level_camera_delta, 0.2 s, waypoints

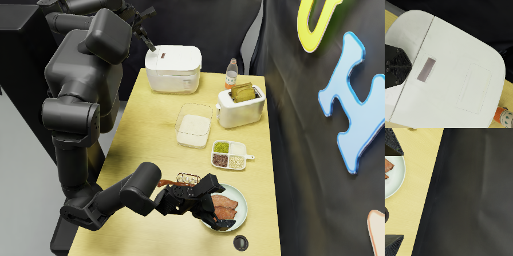R 137 849 377, 79 58 19, 22 2 -98, 108. L -208 825 1271, 44 89 16, 33 0 -94, 0. Camera 1071, 0 76 65, 100 0 0

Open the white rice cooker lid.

L525508506499501500500
